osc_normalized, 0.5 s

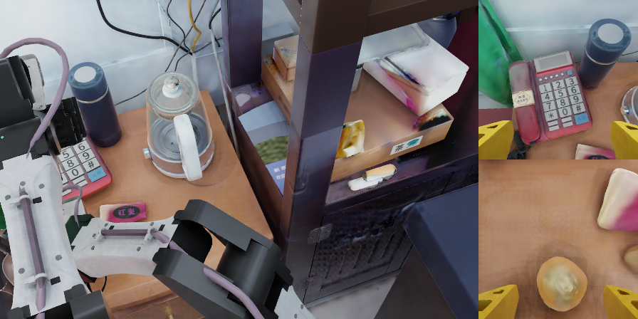R 356 170 31, 48 -1 -88, 4 -100 3, 59. L 478 164 258, 73 -2 -68, -3 -100 0, 69. Camera -98 55 916, 52 -19 -83, -34 -94 0

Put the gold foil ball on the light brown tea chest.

[0.005, 0.002, -0.101, 0.007, -0.004, -0.002, -0.28, 0.000, 0.000, 0.000, 0.000, 0.000, 0.000, -0.48]
